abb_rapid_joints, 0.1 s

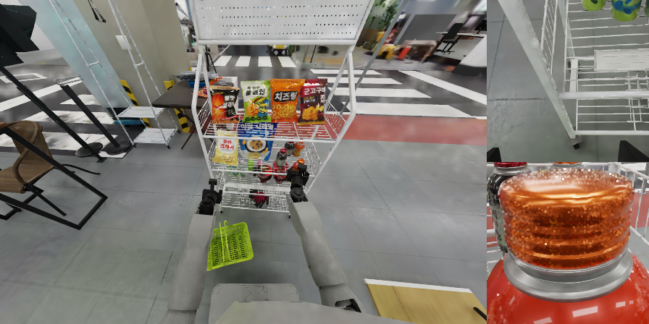R joints -2 -4 7 91 -8 -9 -26, 683 -260 -169, 94 -32 -12, -33 -95 0, 64. L joints -5 6 -3 -98 -1 41 -2, 599 242 -280, 79 5 -61, -4 -99 -13, 61. Torso joints -450. Base. Camera 159 61 451, 68 0 -73, 0 -100 0
T_ROB_R: MoveAbsJ [-2.0,-4.3,6.7,91.2,-7.6,-8.8,-26.1], vmax, fine, tool0;
T_ROB_R: g_MoveTo 64.5;
T_ROB_L: MoveAbsJ [-5.4,6.2,-3.0,-98.0,-0.9,40.5,-1.6], vmax, fine, tool0;
T_ROB_L: g_MoveTo 61.4;
Set_torso [-450.0];
Set_base [0.0,0.0,0.0];

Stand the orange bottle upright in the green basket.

T_ROB_R: MoveAbsJ [0.1,-4.4,6.7,93.4,-7.5,-9.0,-26.3], vmax, fine, tool0;
T_ROB_R: g_MoveTo 24.4;
T_ROB_L: MoveAbsJ [-5.6,5.5,-3.8,-97.8,-1.0,40.5,-1.8], vmax, fine, tool0;
T_ROB_L: g_MoveTo 62.5;
